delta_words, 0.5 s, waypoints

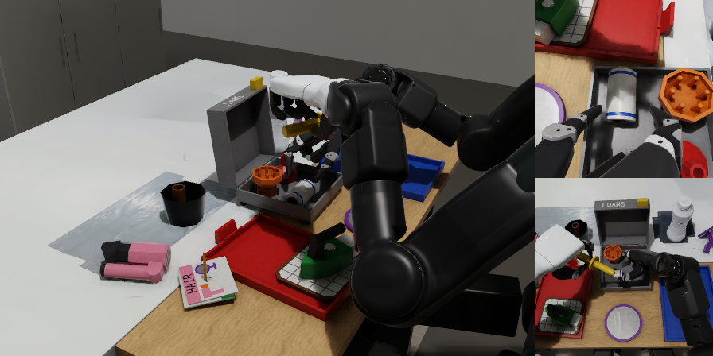R 71 516 959, -25 76 -59, -90 4 44, 50, tips 22 61 204, 18 129 203, 3 68 134, -20 76 137, -43 84 138. L 73 376 880, 2 83 55, -43 -49 76, 18, tips 6 91 184, 9 133 180, 20 97 133, 42 104 129, 65 111 125. Camera 578, 0 48 88, 100 -1 0

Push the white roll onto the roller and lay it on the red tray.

R right 1 down 19 near 4 tipaway 0 open 6t500500500i500500500 L right 1 tipaway 0 close 10t500500500i500500500
